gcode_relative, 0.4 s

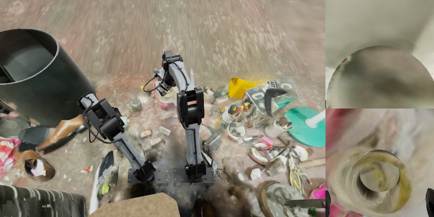R 452 6 124, 10 11 -99, 71 -71 -1, 98. L 291 288 34, 1 -50 -87, 100 1 1, 63. Camera -123 26 923, 49 1 -87, -1 -100 -2

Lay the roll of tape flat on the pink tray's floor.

T1 G91 G1 X1.1 Y1.3 Z-9.9 A0.0 B-0.1 C0.0 S98.2
T2 G91 G1 X0.0 Y0.0 Z0.0 A0.0 B0.0 C0.0 S47.8
